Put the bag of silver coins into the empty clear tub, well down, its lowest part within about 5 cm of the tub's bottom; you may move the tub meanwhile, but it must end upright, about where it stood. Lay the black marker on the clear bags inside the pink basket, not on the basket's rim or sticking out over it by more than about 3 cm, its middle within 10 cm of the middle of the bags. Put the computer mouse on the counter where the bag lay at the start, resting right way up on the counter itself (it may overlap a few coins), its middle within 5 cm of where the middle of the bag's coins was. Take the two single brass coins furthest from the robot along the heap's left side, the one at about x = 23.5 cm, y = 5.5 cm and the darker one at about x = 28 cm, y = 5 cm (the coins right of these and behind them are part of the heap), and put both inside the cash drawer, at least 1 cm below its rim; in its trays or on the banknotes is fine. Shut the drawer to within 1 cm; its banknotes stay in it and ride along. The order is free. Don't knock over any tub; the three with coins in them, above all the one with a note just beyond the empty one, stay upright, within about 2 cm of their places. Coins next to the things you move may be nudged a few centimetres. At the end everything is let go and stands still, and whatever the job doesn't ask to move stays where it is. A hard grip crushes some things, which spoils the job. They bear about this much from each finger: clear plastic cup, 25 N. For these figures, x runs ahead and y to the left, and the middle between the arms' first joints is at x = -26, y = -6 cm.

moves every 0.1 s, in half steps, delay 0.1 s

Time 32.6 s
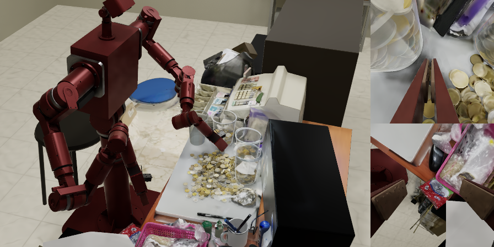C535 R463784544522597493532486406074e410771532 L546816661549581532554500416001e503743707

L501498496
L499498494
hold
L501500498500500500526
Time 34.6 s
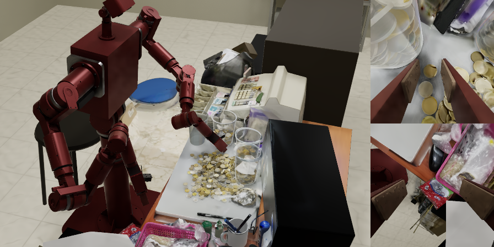C535 R463784544522597493532486406074e410771532 L545817660549581532554500416027e503742706

L500504500
L500506500
L500506500e502490494
L500500500
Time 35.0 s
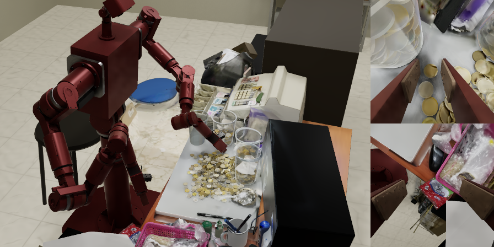C535 R463784544522597493532486406074e410771532 L545817660550581532554500416027e503742706

L500500500
L499500502
L497498500
hold
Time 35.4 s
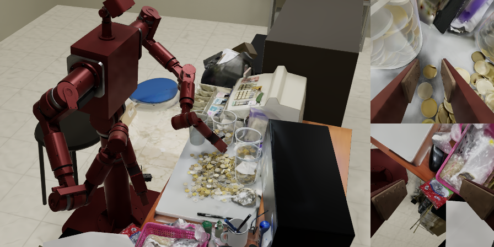C535 R463784544522597493532486406074e410771532 L546817660550581532554500416027e504741706

hold
L500502500
L500504500
L500504500500500500495
L500502500500500500495
L497502500500500500491
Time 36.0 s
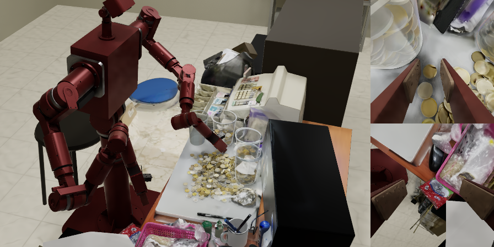C535 R463784544522597493532486406074e410771532 L546817660550581532554500416025e504741706

L497502500500500500491
L500502500500500500491
L500500500500500500491
L498502499500500500492
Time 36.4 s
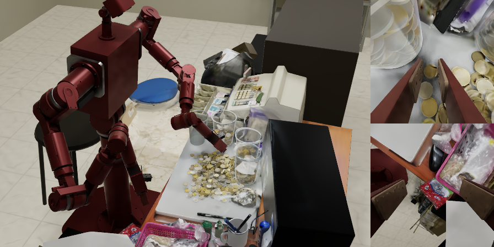C535 R463784544522597493532486406074e410771532 L545817660550580532554500416018e504741706

L498502499500500500506
hold
L498488499
L498474496
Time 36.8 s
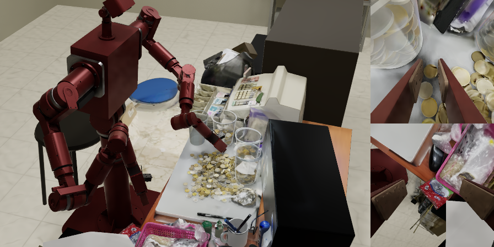C535 R463784544522597493532486406074e410771532 L545817660550580532554500416018e504740706

L493442485
L489416477
L487406481499504502500
L488404486499506502500
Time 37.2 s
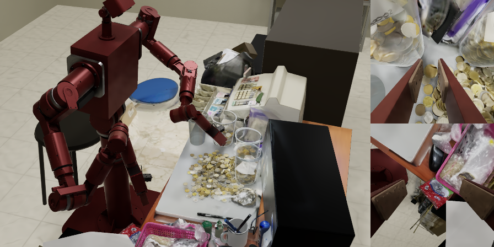C535 R463784544522597493532486406074e410771532 L544804657550581532554500416018e507734705

L489404492498514503500
L490406500498522506500e548442529
L489406512497524508500e551440542
L486406522495524507500
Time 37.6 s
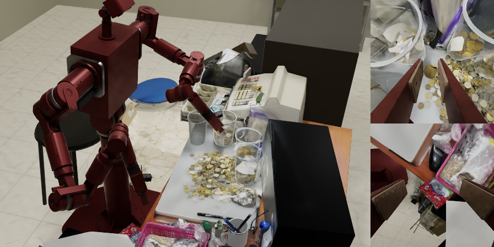C535 R463784544522597493532486406074e410771532 L540783656550583524542501409018e515723709

L486420544497522505500
L484430560499522504500
L483436569499522504500
L483440572499522504500
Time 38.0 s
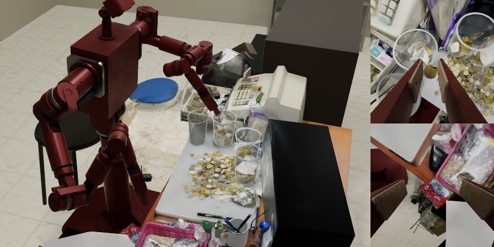C535 R463784544522597493532486406074e410771532 L537766666550586514526500403018e524716721

L492468541499512502500
L500494510
hold
hold
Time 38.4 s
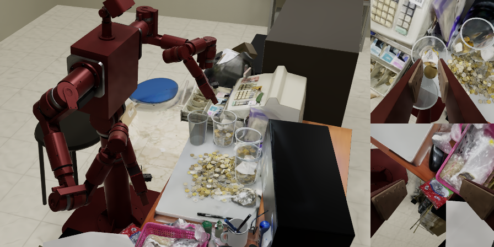C535 R463784544522597493532486406074e410771532 L535760674549587510519500402018e529715730

hold
L497506505500502503500e499510504
L489520519502506514500e502536521
L479538539503514527500e501568543
L472556559501518533500e495596565
L469568581499520539500e483618582
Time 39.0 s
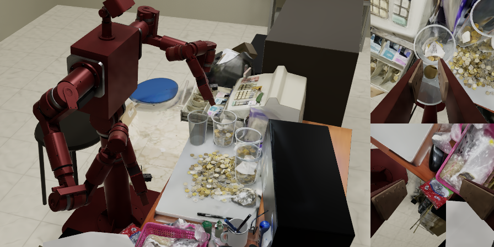C535 R463784544522597493532486406074e410771532 L532766680537592507510504401018e528725736

L468574600500520542500e467628597
L468574617498518540500e450624607
L461574630496516536500e434618613
L461570637498512530500e422602612
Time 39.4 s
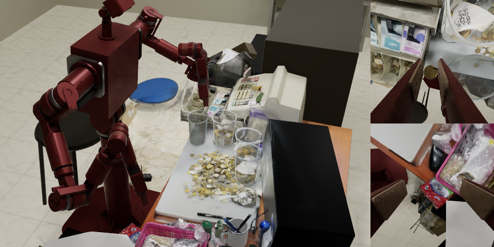C535 R463784544522597493532486406074e410771532 L525781702510600502492503400018e520750757

L459560633500510524500e419580602
L461548620500506520500e425558587
L470534594502504514500e441538566
L480518555503502507500e466518537
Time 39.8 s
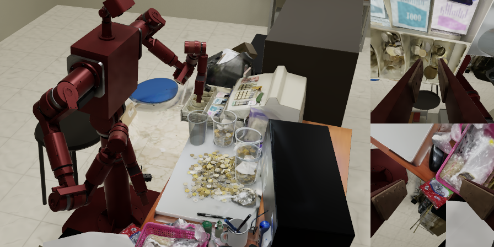C535 R463784544522597493532486406074e410771532 L517792729493600502484500401018e505766777

L493506520e487506515
L498502503
hold
hold
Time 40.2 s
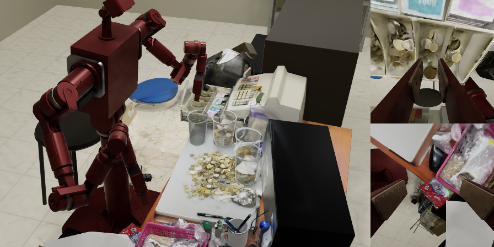C535 R463784544522597493532486406074e410771532 L515794734491600503484501401019e501768781

hold
L501524498e488506513
L501572498e464514533
L499580502e459514537
L498540503e479506519
L499508502
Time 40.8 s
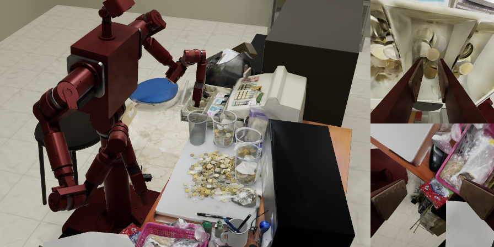C535 R463784544522597493532486406074e410771532 L515805733491600502484500401018e496770786

hold
hold
hold
L500500500500500500514
L500500500500500500506
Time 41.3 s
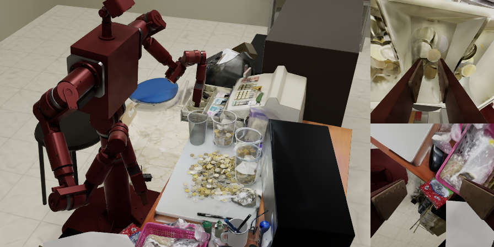C535 R463784544522597493532486406074e410771532 L515805734491600502484501401023e495770786

hold
hold
hold
hold
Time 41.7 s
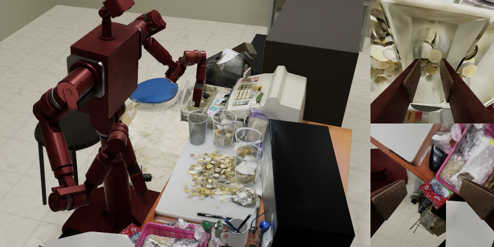C535 R463784544522597493532486406074e410771532 L516805734491600502483501401025e496770786

hold
L497464505
L494426508500500503500
L481424523501506513500
L468432538504510522500
L481464523503506512500e526476511
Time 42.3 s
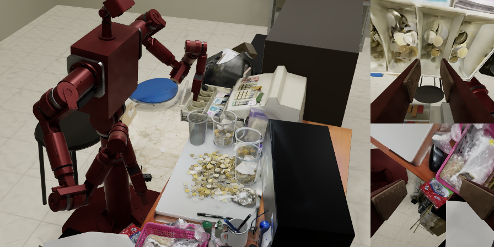C535 R463784544522597493532486406074e410771532 L512792738484599504481501402025e501768783

L497492505e513482519
hold
hold
hold
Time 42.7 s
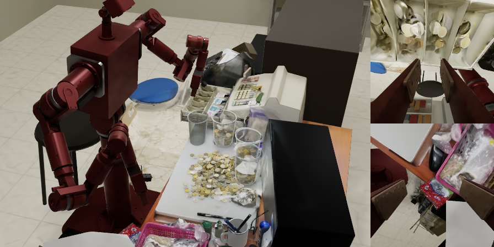C535 R463784544522597493532486406074e410771532 L511789739481598505480501402025e503765785

L496504509499500502500e491504509
L487514535497506508500e473514525
L476524564498512513500e451522541
L466530582498512516500e437524551
L463528586498512516500e433518553
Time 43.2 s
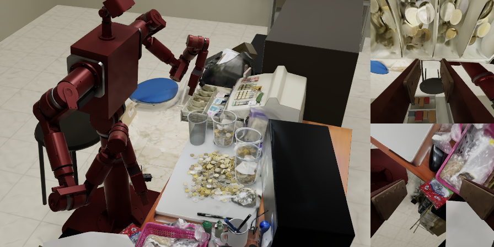C535 R463784544522597493532486406074e410771532 L507793748475597504473497404025e496768790

L463524579500512514500e440512546
L476514551500506510500e462506529
L490504520e487502511
L498500503
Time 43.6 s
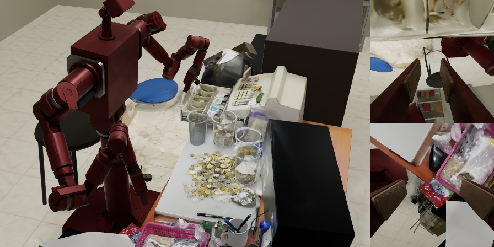C535 R463784544522597493532486406074e410771532 L501797762467594505467494406025e486771799

hold
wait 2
L500506500498502499500e492504501
L504522498493502495500e476512500
L504538498491502491500e457522499
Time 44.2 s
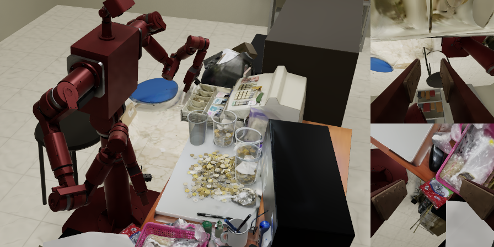C535 R463784544522597493532486406074e410771532 L501798763468595505466493406025e484771799

L503546502493502490500e445524498
L504542508494502491500e450520498
L501526508497500493500e466512500
L499510504e486506500
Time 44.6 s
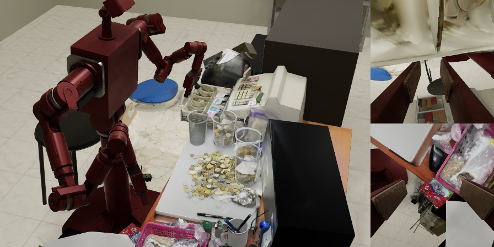C535 R463784544522597493532486406074e410771532 L502806763474597500464491407025e475775799

hold
hold
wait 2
L506500499e502498501
L521504495500496493500e507494507
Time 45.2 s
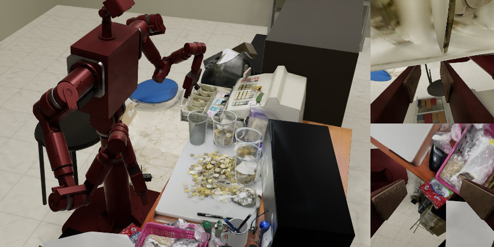C535 R463784544522597493532486406074e410771532 L502807764475597500464491407025e473776799

L540506489503492482500e510488514
L557508486505488476500e515482520
L573508484504488471500e520476527
L584508482503488465500e519470531
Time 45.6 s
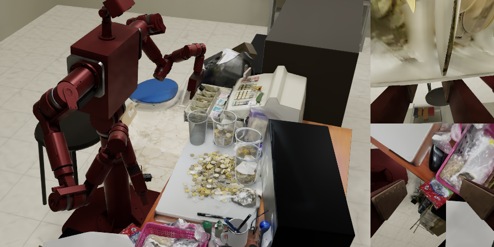C535 R463784544522597493532486406074e410771532 L512809761488599500470497405025e476773802

L593504480501490461500e520466534
L595500477498492459500e520462537
L593496473496494458500e519460536
L585494470495498459500e517460534
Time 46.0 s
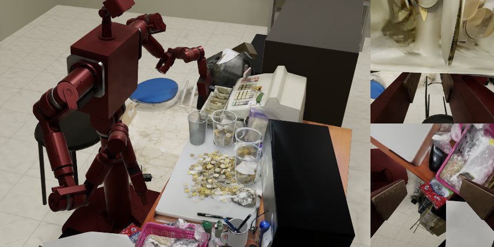C535 R463784544522597493532486406074e410771532 L532810756518598500477504403025e480765809

L576492466492504463500e517458534
L563490464490508466500e514458532
L549492466491510471500e511460530
L533494467491512479500e510464524
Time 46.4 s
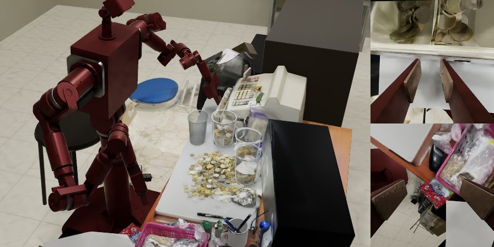C535 R463784544522597493532486406074e410771532 L548808748544589493476504403024e484757816

L524496470490512483500e506468522
L515498476492510487500e504474518
L506498482494508491500e503482512
L503498490496504495500e501488508
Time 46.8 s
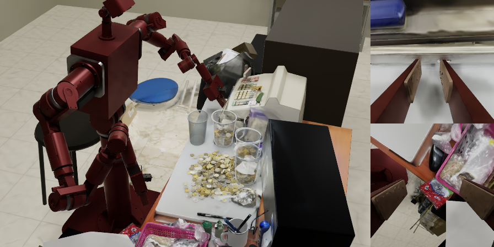C535 R463784544522597493532486406074e410771532 L552807742554583483468501405024e486751820

Le500496503
hold
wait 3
L499500504502498501500e497504498
L496500519505492506500e495516489
